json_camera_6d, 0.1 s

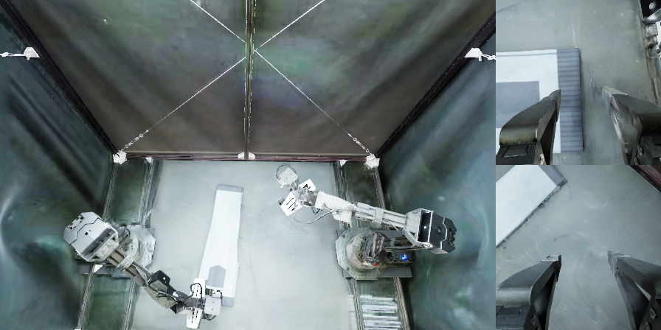R 135 118 1120, -42 1 91, 72 -60 34, 46. L -123 500 1072, 53 42 74, -12 90 -42, 42. Camera 1247, 2 -45 -89
{"right": {"position": [0.135, 0.118, 1.120], "rotation": [-0.550, -0.799, -0.245, 0.722, -0.602, 0.343], "gripper": 0.046}, "left": {"position": [-0.123, 0.500, 1.072], "rotation": [0.841, -0.139, -0.522, -0.115, 0.898, -0.425], "gripper": 0.042}}

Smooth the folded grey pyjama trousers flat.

{"right": {"position": [0.135, 0.118, 1.120], "rotation": [-0.549, -0.799, -0.244, 0.722, -0.601, 0.342], "gripper": 0.047}, "left": {"position": [-0.120, 0.500, 1.075], "rotation": [0.840, -0.140, -0.524, -0.116, 0.897, -0.426], "gripper": 0.041}}
